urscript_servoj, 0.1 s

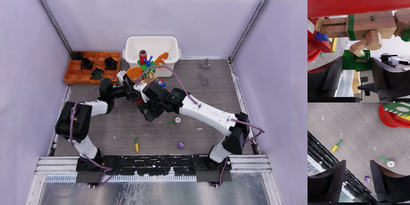R joints 56 91 87 -53 1 10, 200 16 201, 31 45 -84, 74 -66 -8, 55. L joints -14 98 43 51 59 -81, 324 56 200, 29 -96 -3, -8 -6 99, 62. Camera -171 7 968, 49 -1 -87, -1 -100 0
servoj([0.9851, 1.5949, 1.5116, -0.9241, 0.0172, 0.1726]) # right
rq_move(91) # right
servoj([-0.2487, 1.7119, 0.7418, 0.8889, 1.0288, -1.4082]) # left
rq_move(72) # left

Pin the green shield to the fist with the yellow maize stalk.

servoj([1.0662, 1.6877, 1.5627, -1.0041, 0.0263, -0.2489]) # right
rq_move(92) # right
rq_move(120) # left
